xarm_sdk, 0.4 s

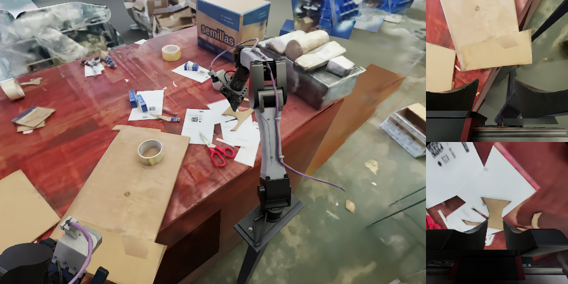R 414 -565 47, 26 17 -95, 40 -91 -5, 39. L 132 158 145, 43 -46 -77, -87 -45 -22, 87. Camera -132 6 697, 51 -42 -75, -63 -77 0
right.set_servo_cartesian([414.2, -565.5, 47.3, -177.0, -18.0, 23.0])
right.set_gripper_position(378)
left.set_servo_cartesian([132.2, 158.3, 145.4, -164.1, -36.5, -72.5])
left.set_gripper_position(845)

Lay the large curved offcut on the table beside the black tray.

right.set_servo_cartesian([408.6, -555.9, 53.7, -178.6, -18.7, 22.9])
right.set_gripper_position(555)
left.set_servo_cartesian([132.2, 158.3, 145.4, -164.1, -36.4, -72.5])
left.set_gripper_position(850)
